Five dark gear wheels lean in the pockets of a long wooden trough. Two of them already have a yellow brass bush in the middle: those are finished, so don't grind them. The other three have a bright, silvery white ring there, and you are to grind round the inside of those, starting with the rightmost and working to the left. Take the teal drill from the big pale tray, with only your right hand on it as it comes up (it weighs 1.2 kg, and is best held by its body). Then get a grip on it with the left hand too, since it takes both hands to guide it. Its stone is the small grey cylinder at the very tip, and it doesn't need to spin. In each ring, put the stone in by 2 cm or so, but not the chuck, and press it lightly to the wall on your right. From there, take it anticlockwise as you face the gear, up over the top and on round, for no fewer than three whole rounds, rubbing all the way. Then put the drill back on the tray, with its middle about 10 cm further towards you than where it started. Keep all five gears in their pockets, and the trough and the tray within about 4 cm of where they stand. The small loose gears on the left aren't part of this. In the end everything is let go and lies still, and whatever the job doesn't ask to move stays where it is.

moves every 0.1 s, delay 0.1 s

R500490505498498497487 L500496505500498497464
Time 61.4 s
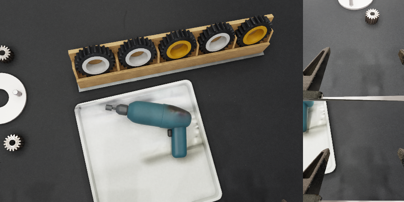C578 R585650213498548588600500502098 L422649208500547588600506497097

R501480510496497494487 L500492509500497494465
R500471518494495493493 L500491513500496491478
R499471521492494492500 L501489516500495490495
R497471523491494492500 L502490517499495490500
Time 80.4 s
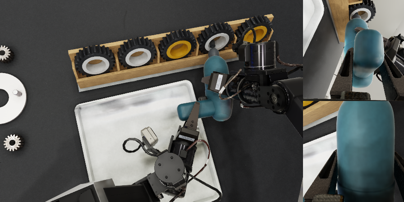C578 R563660288479592532596526488066 L547652270530520593492403524031

R516494505 L519492507
R513488509 L515485511
R505482511 L506479512
R498478511 L499476513
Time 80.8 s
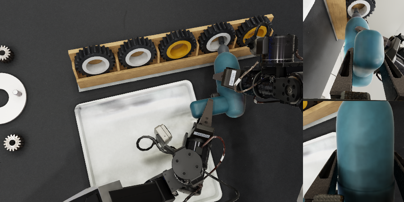C578 R568657290478593530596526489066 L553648272529521593492403525031

R489478510 L489478511
R482478509503499499490 L482479510
R477487504504499500490 L476487505
R473494501504498501490 L473493501
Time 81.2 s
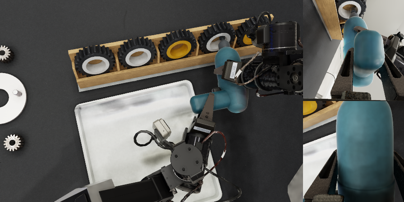C578 R565651291481594528596524487066 L549641274531521593492403524030

R475504496503497501490 L476503496
R480511493503497501490 L480510493
R488517492503497501490 L490517492
R495519492503497500490 L497520491
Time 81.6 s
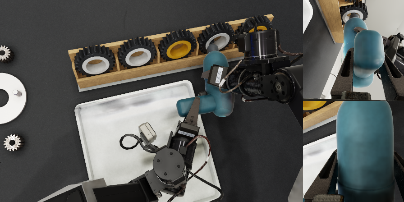C578 R559655289480594529596524486066 L543645272531521593493403524030

R504518495502496500490 L506518494
R511519495501496500490 L513517495
R516513499500496500490 L519510499
R519505502499497499490 L522502503
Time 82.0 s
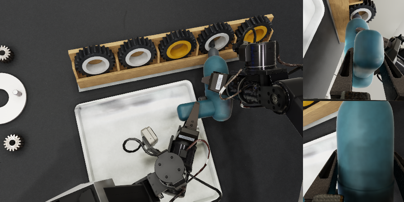C578 R563660288479592532596526488066 L547652270530521593492403524031

R517495506 L519491507
R513488509 L515484510
R504482510 L506477511
R498478511 L500475512
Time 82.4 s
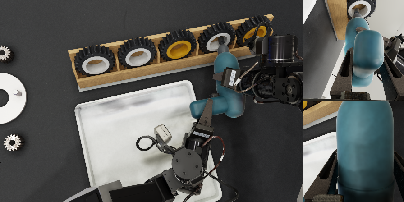C578 R568656290479593529596525489066 L553647272529521593492403525031

R489478510 L489477511
R483478509503499500490 L482478509
R476487505504499501490 L476486505
R473495502504498501490 L473493501
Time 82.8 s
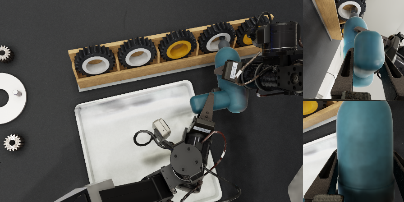C578 R565651291480594528596524487066 L549641274531521593492403524030

R476505497503497501490 L476504496
R480512493503497500490 L481510492
R489517492503497500490 L490516491
R495519493503497500490 L497519491
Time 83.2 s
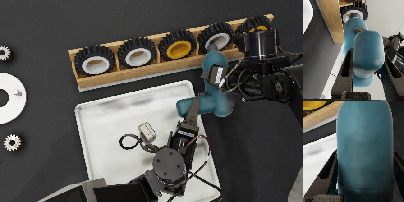C578 R559655289481593530596524486066 L543646272531520593493403524030

R504519494502496500490 L506518493
R511521495500496500490 L514518495
R517513499499496500490 L520510499
R519505502 L522501502
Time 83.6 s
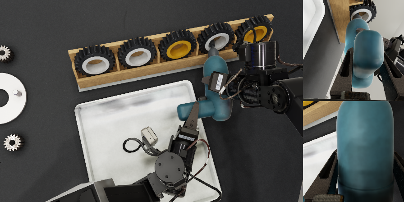C578 R562660288479593531596526488066 L546652270530521593492403524031

R516495506 L519490507
R513488510 L515483510
R504482511 L506477512
R498478511 L499474512
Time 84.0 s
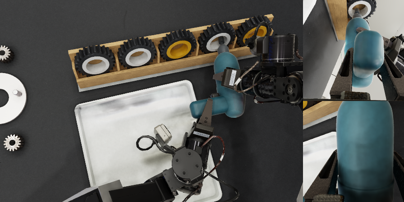C578 R568656290478593529596526489066 L553647273529522593492403525031

R489479510 L489476510
R482479509504499500490 L482477509
R476487505504499500490 L476486504
R473495502504498500490 L474493500
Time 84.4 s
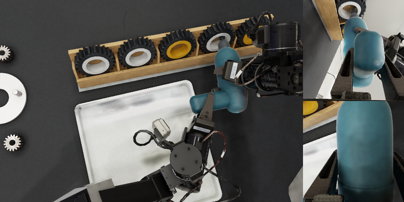C578 R565651291481594528596524487066 L549641274531521593493403524030

R476506497503497501490 L477504496
R480513493503497501490 L481510493
R489516493503497500490 L490515491
R495515495503497500490 L497515492
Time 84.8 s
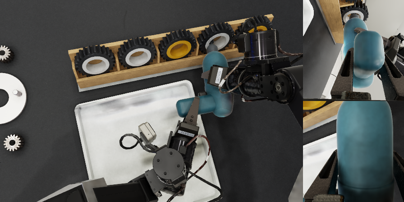C578 R559655289481594529596524486066 L543646272531521593493403524030

R497514495502496500490 L499512494
R506503500501496500490 L508500500
R515492506500496500490 L517488505
R510492506501497500490 L514487505
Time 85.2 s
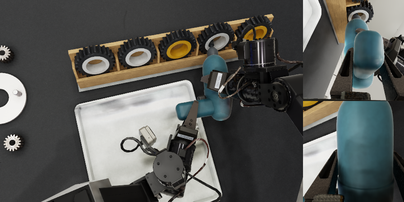C578 R563656288480594529596525487066 L546648271530522593493403525031

R500495506502497500490 L504492504
R496500504502497500490 L499496502
R496501503502497500490 L499497501
R496501503502497500490 L499497501
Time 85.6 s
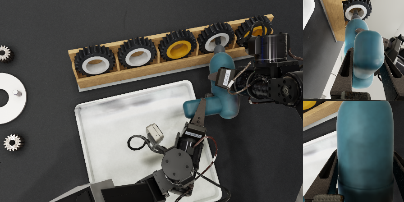C578 R564655289480593530596525487066 L548647272530521593493403524031

R496500503502497500490 L499496501
R496499503502497500490 L499496501
R497499503 L499497501
R498500502 L500497500
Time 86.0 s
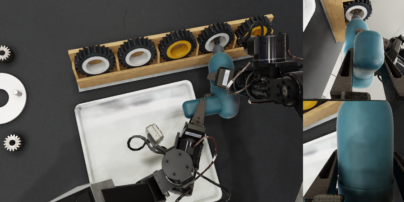C578 R563655289479593530596525488066 L547647272530521593492403525031

hold
hold
hold
hold
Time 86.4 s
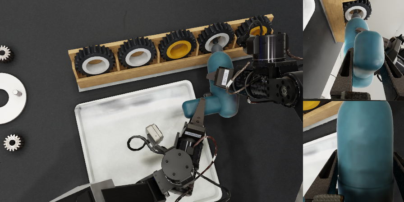C578 R563655289479593531596525489066 L547647272529521593492403524031

hold
R502497492 L502496493
R503494484 L503493485
R504489475 L503489478
R505485472 L504486475
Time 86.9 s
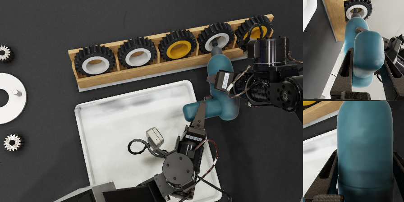C578 R563654285479593531596525490066 L548646268529522593492404525031

R492485472499501503490 L491484476500501502490
R479487473499502505490 L478484478500501505490
R479491482499502505490 L478488486500500505490
R476493487499502505490 L475490492499501505490
